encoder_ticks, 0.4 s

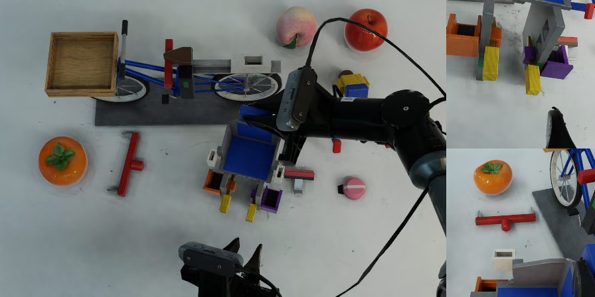R joints 9 112 -81 74 57 -110, 424 -47 183, 23 85 -48, 97 -25 2, 14. L joints -75 103 -43 -75 -44 20, 237 -41 93, 77 -38 -52, -27 -92 27, 30. Camera 96 -8 934, 34 1 -94, 2 -100 0
2149,3319,1126,2886,2702,800,14,1199,3217,1556,1200,1550,2270,30

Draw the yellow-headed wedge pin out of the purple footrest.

2154,3336,1133,2909,2718,780,0,1166,3276,1534,1117,1461,2364,30
